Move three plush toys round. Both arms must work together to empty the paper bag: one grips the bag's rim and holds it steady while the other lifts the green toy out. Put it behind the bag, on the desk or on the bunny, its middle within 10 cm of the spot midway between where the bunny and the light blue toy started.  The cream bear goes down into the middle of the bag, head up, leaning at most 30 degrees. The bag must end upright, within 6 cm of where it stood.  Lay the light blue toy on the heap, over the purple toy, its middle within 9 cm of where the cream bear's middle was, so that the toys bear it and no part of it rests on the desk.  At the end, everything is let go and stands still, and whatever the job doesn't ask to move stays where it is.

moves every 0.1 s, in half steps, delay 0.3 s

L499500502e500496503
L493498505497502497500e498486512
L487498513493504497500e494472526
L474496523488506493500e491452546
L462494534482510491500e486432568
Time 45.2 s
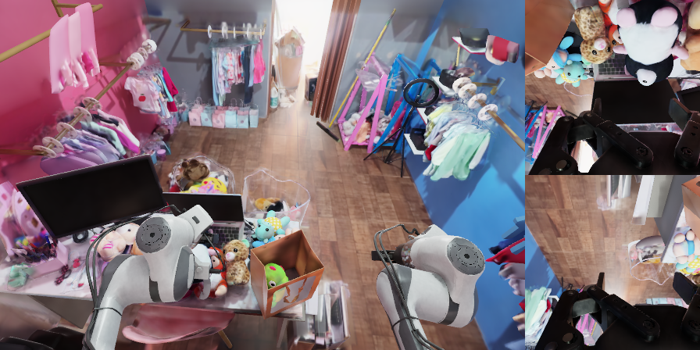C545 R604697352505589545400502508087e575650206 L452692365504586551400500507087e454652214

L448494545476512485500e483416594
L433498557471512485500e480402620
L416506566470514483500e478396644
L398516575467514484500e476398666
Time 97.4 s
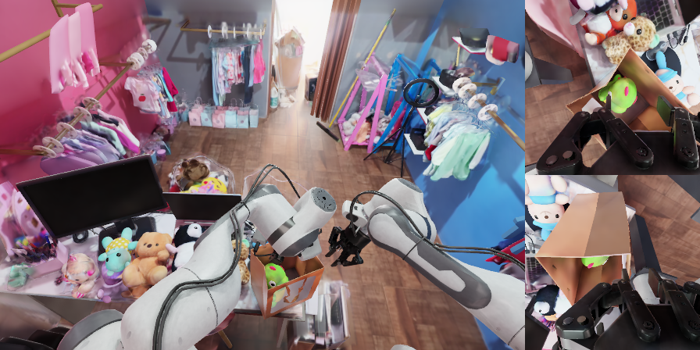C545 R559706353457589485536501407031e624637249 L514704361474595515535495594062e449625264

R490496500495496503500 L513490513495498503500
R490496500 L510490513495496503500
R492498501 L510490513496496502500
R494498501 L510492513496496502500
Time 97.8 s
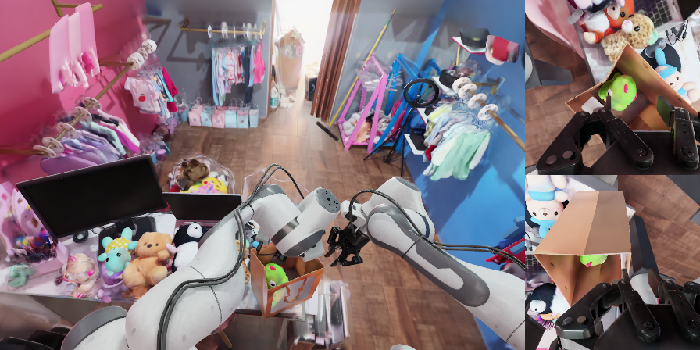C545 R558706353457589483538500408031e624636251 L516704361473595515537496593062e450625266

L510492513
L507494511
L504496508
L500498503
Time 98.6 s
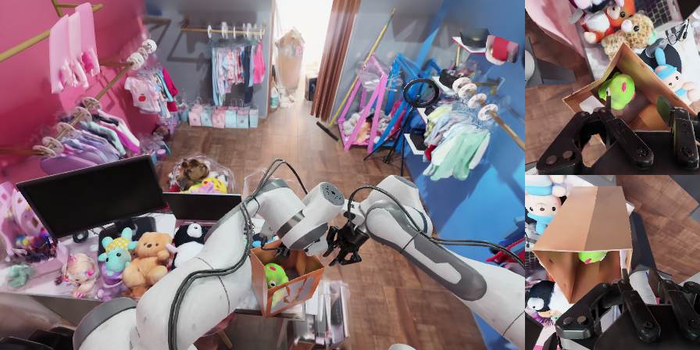C545 R557705353457588481539499408031e623636252 L518703362472595512536499593062e453624269

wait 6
L497502497
L497502497
L497504497
L498502499
hold
hold
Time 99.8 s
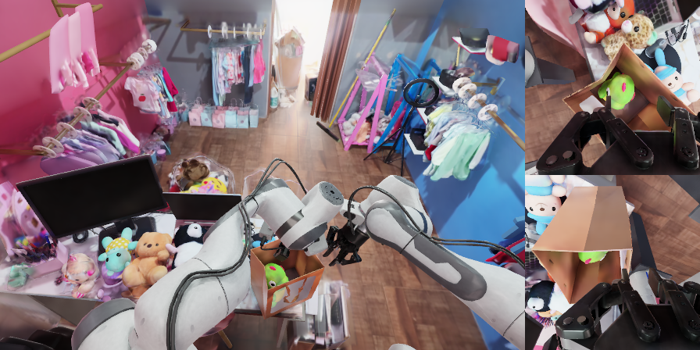C545 R557705353457588481539499408031e623636252 L517703362472595512536498593062e453624268

hold
R495530496501498498500 L500530503498500499525
R489560494 L500560503497500497525
R485576493503496500500 L501576506498500496523
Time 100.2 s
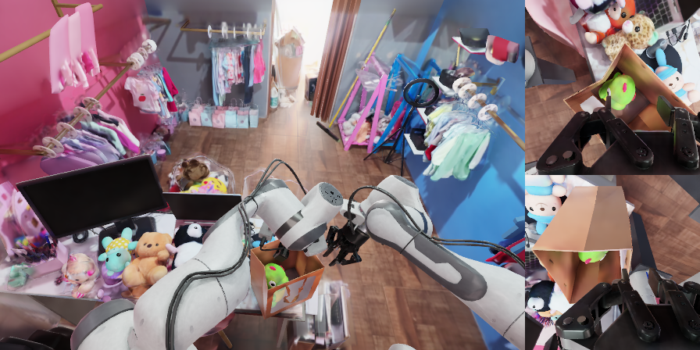C545 R557705353457588481539499408031e623636252 L517703362472595512536498593062e452624268

R480580496 L502592507498500496513
R477576497 L504598508
R474570497 L505600507
R480550502 L504602508
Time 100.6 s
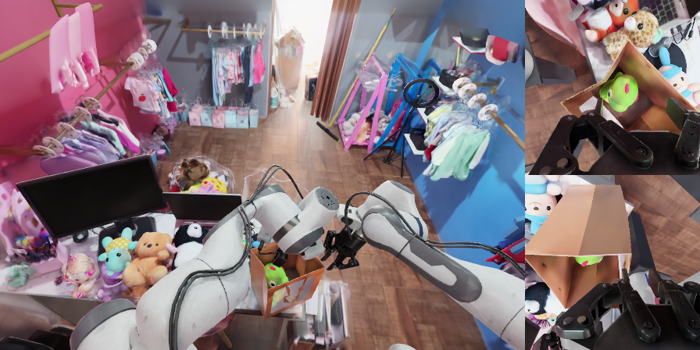C545 R555713351456588479541499409031e623636252 L516711362473596511536499593087e453624269

R488532506 L501604508
R492518509 L498602512
R496512512 L497602513
R496510512 L495596516
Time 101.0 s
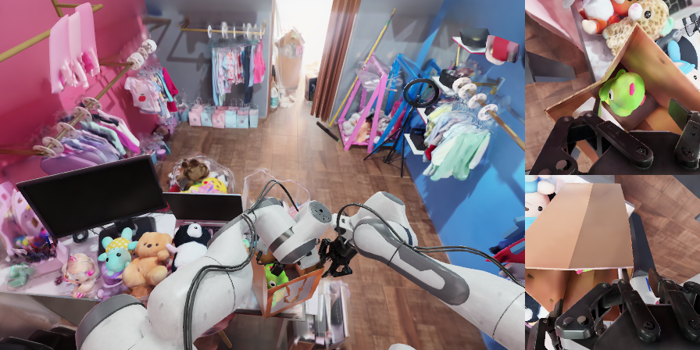C545 R553720349457588479541499409031e623636253 L516724361474596510535500594087e454624271

R498510509 L495588516
R498508506 L496572517
R500504503 L498558519
L499548520
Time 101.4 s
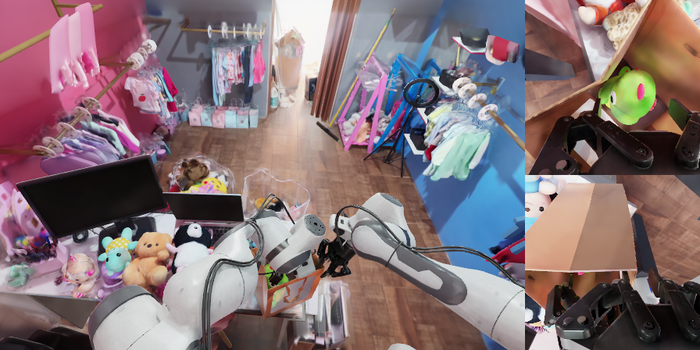C545 R552721350456588481541500409031e623635254 L515740360475596509535500594087e458624275

L499540520
L499536520
L501530518
L499528517
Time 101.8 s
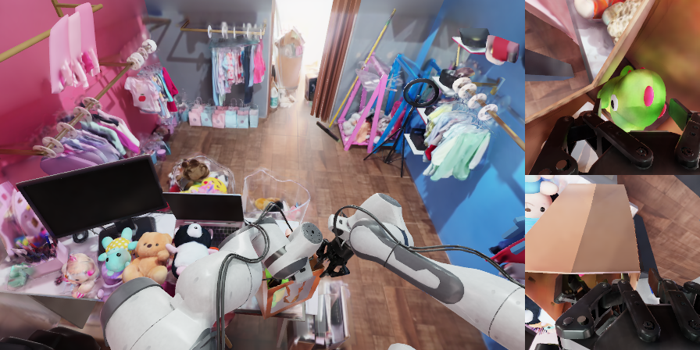C545 R552721351457588481541500409031e623635254 L515748360474596509535500594087e460624278

L499526517
L499526517
L499524517
L501520518
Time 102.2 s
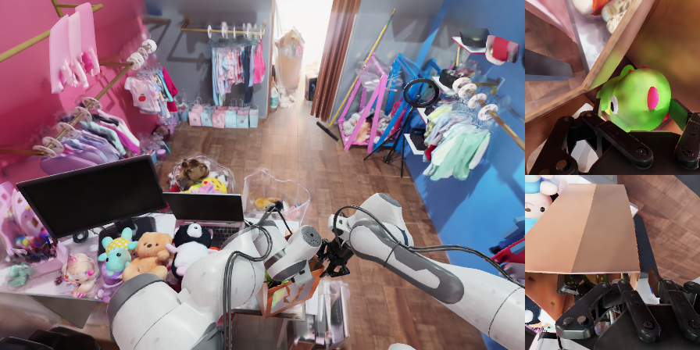C545 R552721351457588481541500409031e623635254 L515752360474596509535500594087e462624280

L501514518
L501510518
L499508517
L498506519
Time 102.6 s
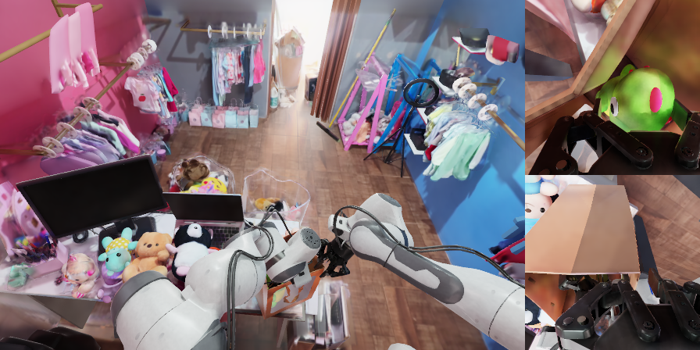C545 R552722351457588481541500409031e623635254 L515754360474596509535500594087e463624281

L500506516
L501504511
L502502507
L505498504
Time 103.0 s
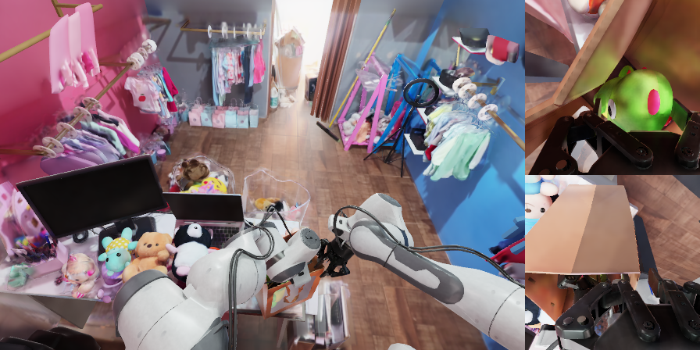C545 R552722351457588481541500409031e623635254 L515754361474596510535499594087e464624282

L505496504
L503496503
L503498503
L501498498
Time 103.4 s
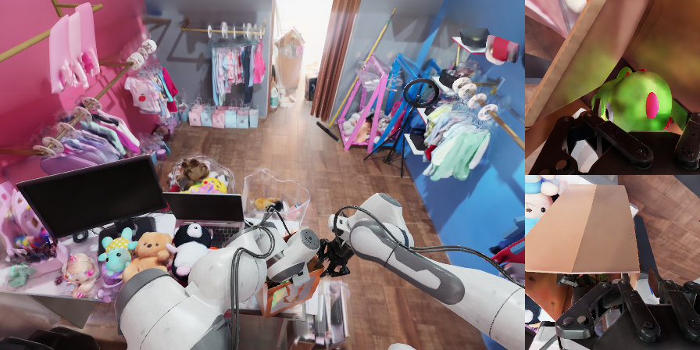C545 R552721351457588481541501409031e623635254 L514755362474596511536499593087e464624283

hold
hold
hold
hold
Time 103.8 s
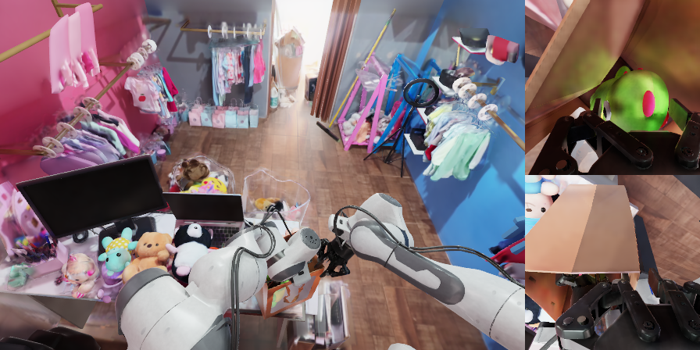C545 R552721351457588481541501409031e623635254 L515755362474596511536499593087e464624283

hold
R500500500498500499469 L498500499499498502460
R500500500498500499469 L498500499499498502460
R500500500498500499472 L498500499499498502460
R500500500498500499481 L498500499499500502460
R500500500498500499491 L498500499499500502460
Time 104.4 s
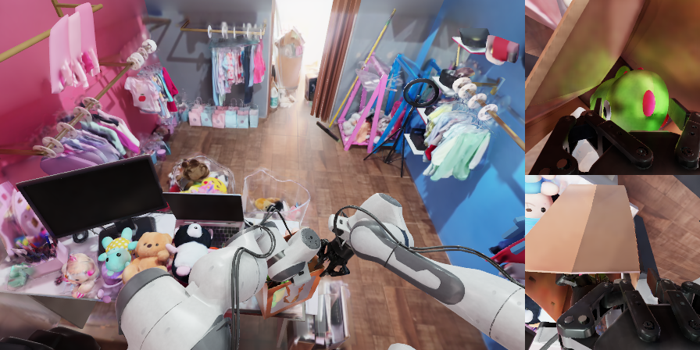C545 R552721351457588481541501409023e623635254 L515755362474596511536499593080e464624283

L498500499500500500460
L498500499500500500460
hold
hold
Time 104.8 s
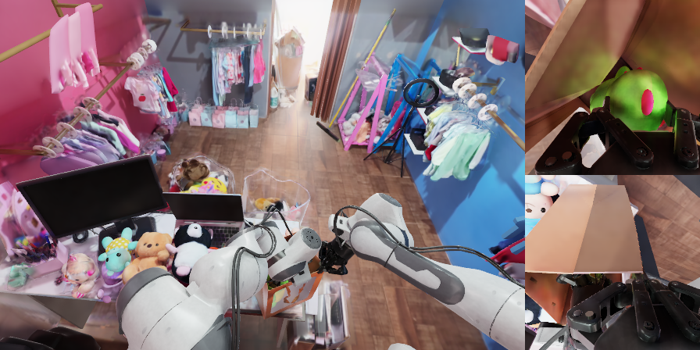C545 R552721351457588481541500409003e623635254 L515755362473596511535499594065e465624283

hold
hold
hold
L500474500
L500448500
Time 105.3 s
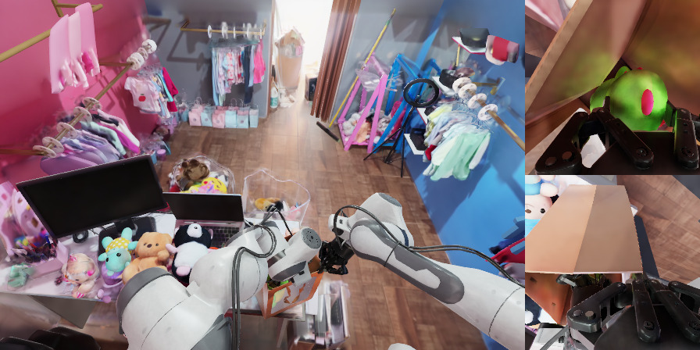C545 R552721351457588481541500409003e623635254 L515755362473596511535499594065e464624283

L503420500
L507398498
L511386493
L510410490498504496490
L512412489497504495490
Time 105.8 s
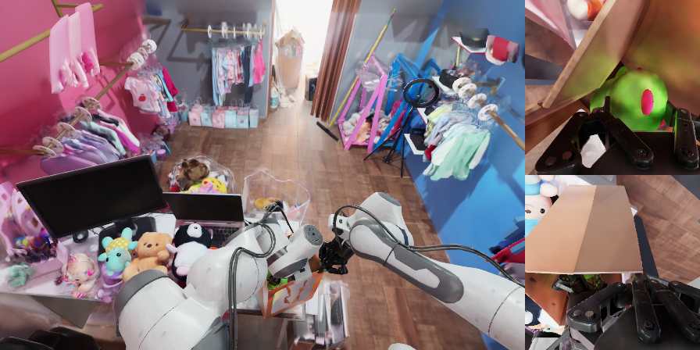C545 R552721351458588480541500409003e622635254 L514750363471595511534500594065e463624281

L513414487497504495490
L514404489497504495490
L514420489497504495490
L514414489497506495490
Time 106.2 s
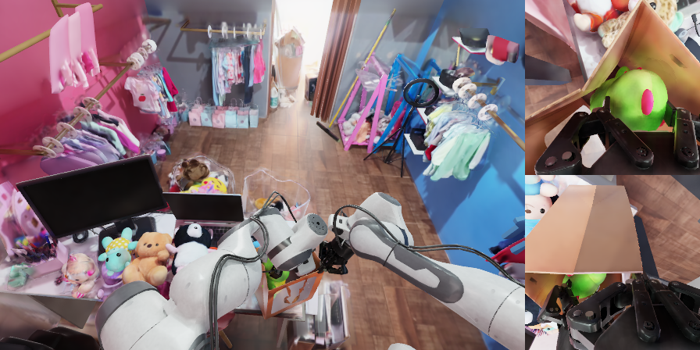C545 R552721351458588480541500409003e622635254 L514736364471595512533499594065e458624276

L513412490497506495490
L513402490495506496490
L513420490497504495490
L513416490497504495490
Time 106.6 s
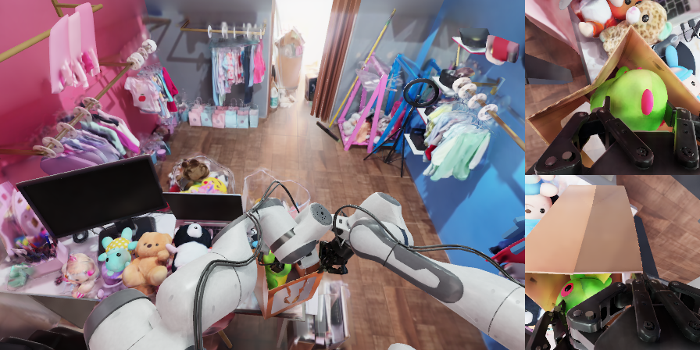C545 R552721351458588480541500409003e622635254 L515724364471595512533498594064e456624272

L513414490495506493490
L513404490494506495490
L512420492495506493490
L512418492497506495490
